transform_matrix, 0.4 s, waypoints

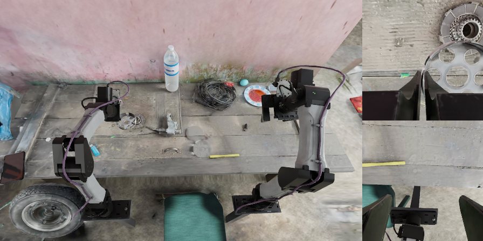R 275 -381 301, 44 1 -90, 2 -100 -1, 87. L 421 325 115, 55 0 -83, -4 -100 -2, 4. Camera -160 27 977, 54 -3 -84, -4 -100 1
right matrix: 0.896 0.015 0.444 0.275 0.011 -1.000 0.011 -0.381 0.444 -0.005 -0.896 0.301; gripper: 0.087
left matrix: 0.832 -0.039 0.554 0.421 -0.046 -0.999 -0.001 0.325 0.553 -0.024 -0.833 0.115; gripper: 0.004

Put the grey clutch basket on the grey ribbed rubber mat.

right matrix: 0.896 0.015 0.444 0.275 0.012 -1.000 0.012 -0.381 0.444 -0.005 -0.896 0.301
left matrix: 0.775 0.049 0.630 0.459 0.038 -0.999 0.032 0.432 0.631 -0.001 -0.776 0.112; gripper: 0.000
